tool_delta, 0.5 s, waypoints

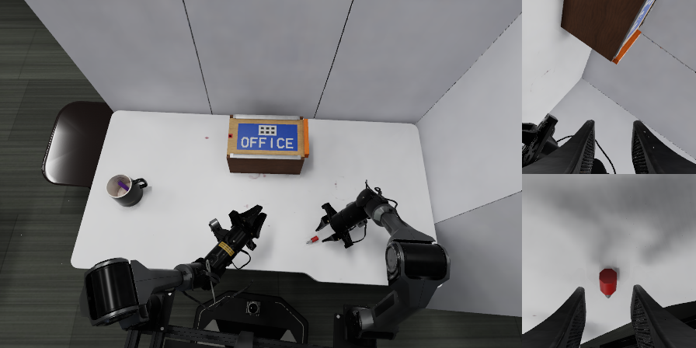R 201 956 180, -45 86 -23, 43 -1 -90, 32. L -5 814 212, 62 19 76, -33 -82 47, 26. Camera 996, 0 93 38, 100 0 0

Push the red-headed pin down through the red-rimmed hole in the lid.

R498500531500500499501 L500500500500500500501
